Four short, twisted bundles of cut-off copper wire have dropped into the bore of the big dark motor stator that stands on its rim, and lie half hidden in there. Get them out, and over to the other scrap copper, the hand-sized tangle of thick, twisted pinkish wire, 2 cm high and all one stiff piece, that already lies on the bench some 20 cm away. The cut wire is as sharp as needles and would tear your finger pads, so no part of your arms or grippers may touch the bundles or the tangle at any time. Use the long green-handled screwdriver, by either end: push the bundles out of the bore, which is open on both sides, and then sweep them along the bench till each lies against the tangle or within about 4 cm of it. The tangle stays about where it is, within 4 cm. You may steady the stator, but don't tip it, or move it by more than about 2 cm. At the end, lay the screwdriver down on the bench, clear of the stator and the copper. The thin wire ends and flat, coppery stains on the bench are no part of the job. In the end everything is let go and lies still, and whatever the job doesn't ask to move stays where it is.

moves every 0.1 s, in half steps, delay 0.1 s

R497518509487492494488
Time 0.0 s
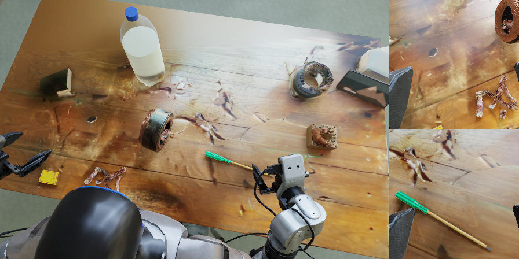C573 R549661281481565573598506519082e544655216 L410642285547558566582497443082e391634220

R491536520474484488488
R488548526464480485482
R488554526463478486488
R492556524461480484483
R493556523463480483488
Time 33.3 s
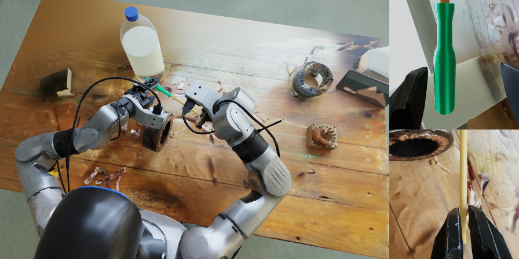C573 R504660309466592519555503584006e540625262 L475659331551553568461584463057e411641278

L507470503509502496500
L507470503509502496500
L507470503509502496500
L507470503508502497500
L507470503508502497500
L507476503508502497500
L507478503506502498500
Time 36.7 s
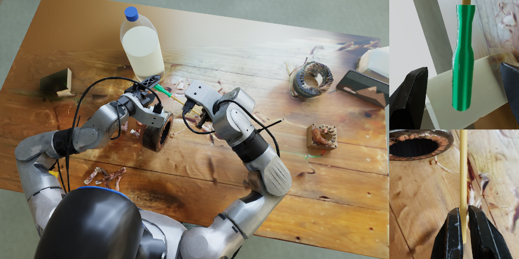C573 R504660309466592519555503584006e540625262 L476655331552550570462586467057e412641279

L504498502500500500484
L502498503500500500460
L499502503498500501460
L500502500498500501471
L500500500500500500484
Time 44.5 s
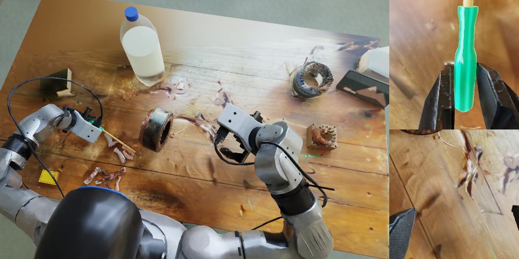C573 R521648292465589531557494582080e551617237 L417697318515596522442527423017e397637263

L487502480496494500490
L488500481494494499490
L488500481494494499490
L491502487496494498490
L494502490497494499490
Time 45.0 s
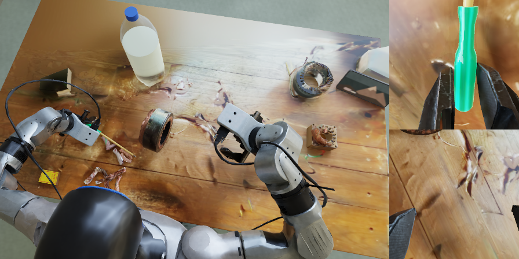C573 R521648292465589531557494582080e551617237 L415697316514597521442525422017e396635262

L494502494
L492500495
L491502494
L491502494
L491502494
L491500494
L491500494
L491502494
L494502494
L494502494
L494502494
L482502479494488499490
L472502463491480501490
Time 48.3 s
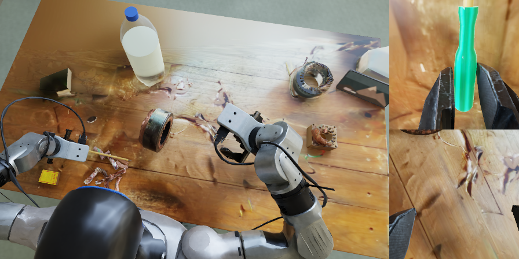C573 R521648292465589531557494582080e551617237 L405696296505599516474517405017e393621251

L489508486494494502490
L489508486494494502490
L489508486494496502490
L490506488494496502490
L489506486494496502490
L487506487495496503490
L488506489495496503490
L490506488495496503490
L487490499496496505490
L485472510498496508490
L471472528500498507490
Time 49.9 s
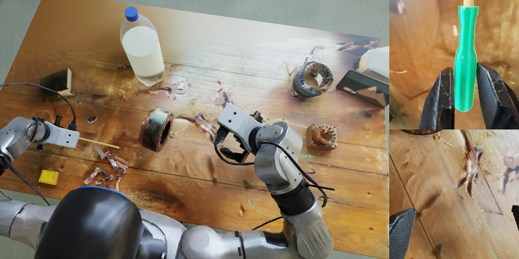C573 R521648292465589531557494582080e551617237 L397692307503598519472519406017e393625254

L471528507503500508490
L481532500500498507490
L482524483497496507490
L479514471494494506490
L477506460493494507490
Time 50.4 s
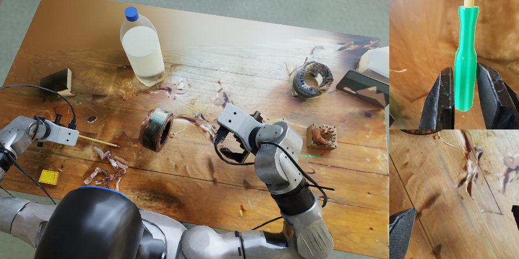C573 R521648292465589531557494582080e551617237 L394697309501598521470520407017e393629255

L479504459493494504490
L482504461494494502490
L486504466494494502490
L487504473494494502490
L487504480496494500490
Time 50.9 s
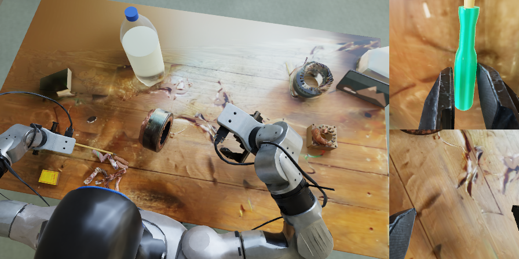C573 R521648292465589531557494582080e551617237 L392697303498598518471517406017e392625253

L484504479497494502490
L485502476495494503490
L485502474495494503490
L484504475494494502490
L484504479494494502490
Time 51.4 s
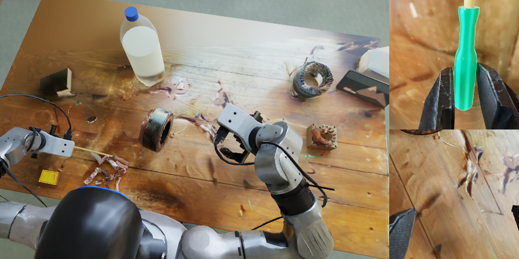C573 R521648292465589531557494582080e551617237 L391697300498598517472516405017e392624252

L485504484497494502490
L486502485497494502490
L487502487497496502490
L488502489497496502490
L486502490495496503490
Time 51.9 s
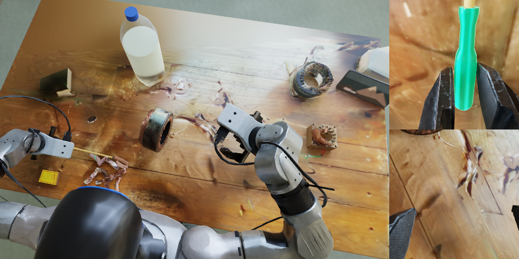C573 R521648292465589531557494582080e551617237 L391697299498599517473516405017e392623251

L485502488495496503490
L486502490497496502490
L487502491
L487502491
L486502490497496502490
L486504490497496502490
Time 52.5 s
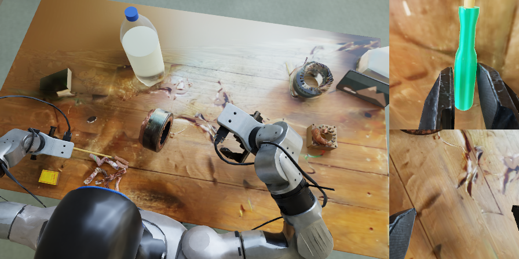C573 R521648292465589531557494582080e551617237 L391697299498599517473516405017e392623252

L486504490497496502490
L478486507497494502490
L473468524496494500490
L485474547491494501490
L497490554488496500490
L496502545489496505490
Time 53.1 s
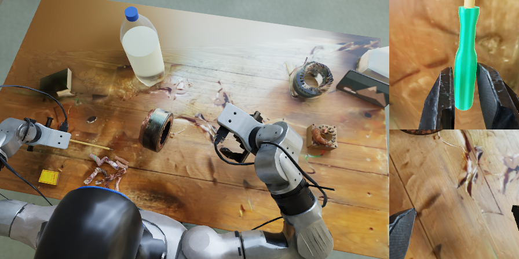C573 R521648292465589531557494582080e551617237 L391693306499599515474514404017e393626254

L486504533488494508490
L489508524488494508490
L491510520492496505490
L489508512492496505490
L491508508493498504490
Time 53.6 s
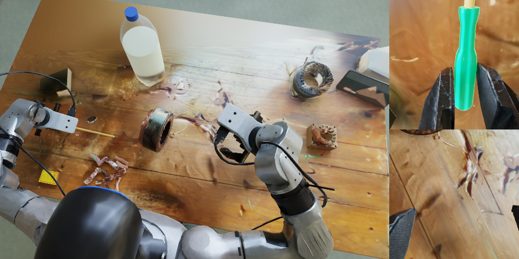C573 R521648292465589531557494582080e551617237 L393695315497600509475508404017e396635263

L492508505493498504490
L490512499495498503490
L491516497495498503490
L492518495495498503490
L493516497
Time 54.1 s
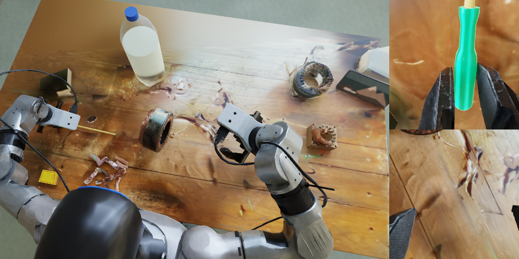C573 R521648292465589531557494582080e551617237 L392697317496600506475505403017e399638267

L493508497
L492504495
L492504495
L494504494
L491504494
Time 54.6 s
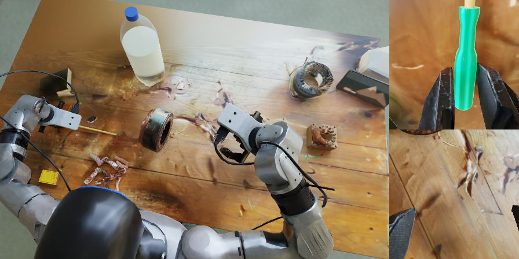C573 R521648292465589531557494582080e551617237 L393698318496600506475505403017e400639267

L493504493
L491504494
L493504493
L491504494
L493504493
L493504493
L493504493
L493504493
L491504494498498504526
L490504492498498504526
L493502493497498502520
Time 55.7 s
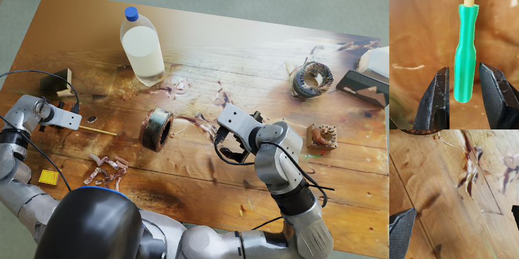C573 R521648292465589531557494582080e551617237 L393698318496600506475505403030e400639268

L492504491
L490502492
L491502494
L491502494
L496462493501500502500
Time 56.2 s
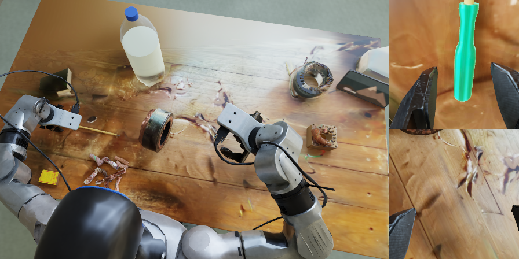C573 R521648292465589531557494582080e551617237 L392698318495600506475504403041e399638267

L497420492503500501500
L507392488517500494521
L518386484529500486521
L524386478539500482530
L536388482544502479521
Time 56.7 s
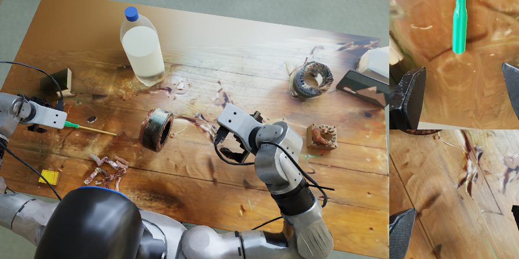C573 R521648292465589531557494582080e551617237 L390678315496598518476516404066e394627258

L528430489528502484511
L524474497511502488500
L511502498500500493500
hold
L495502496
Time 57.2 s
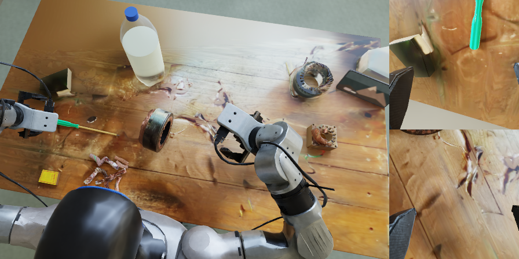C573 R521648292465589531557494582080e551617237 L395666313503594533476533409081e394616249

L493502497
L493502497
L493502497
L493502497
L493502497
L493502497
L493502497
L493502497
L493502497
L495502496
L496502498
L496502498
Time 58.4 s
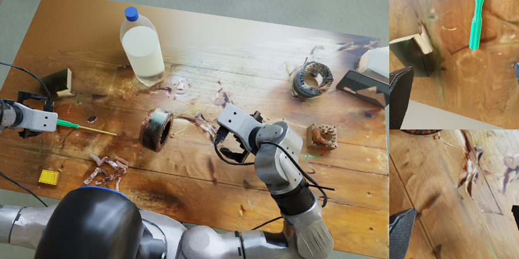C573 R521648292465589531557494582080e551617237 L394667313504594533477533409081e394616249

hold
hold
hold
hold
hold
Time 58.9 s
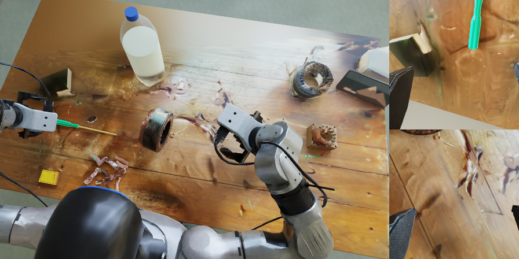C573 R521648292465589531557494582080e551617237 L394667313504594533477533408081e394616249

hold
hold
hold
hold
hold
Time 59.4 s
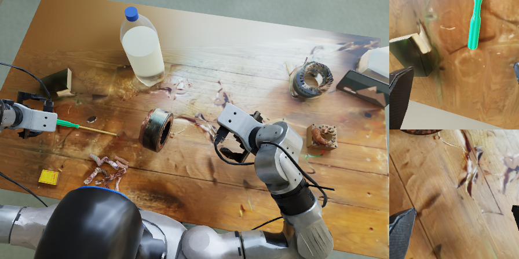C573 R521648292465589531557494582080e551617237 L394667313504594533477533408081e394616249

done
